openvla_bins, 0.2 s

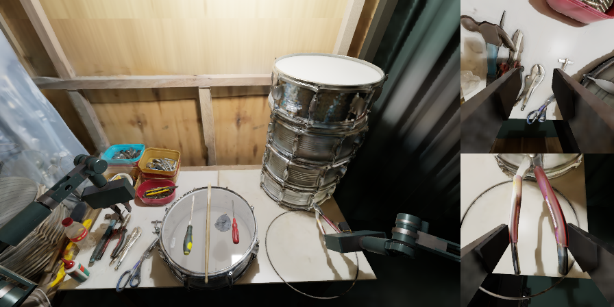R 386 308 737, -6 29 96, 99 -6 8, 66. L -441 234 825, 10 74 67, 97 -24 11, 36. Base. Camera 834, 0 -78 -63

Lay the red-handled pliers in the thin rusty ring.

160 149 147 128 138 133 79 109 147 146 124 149 161 118 128 128 128
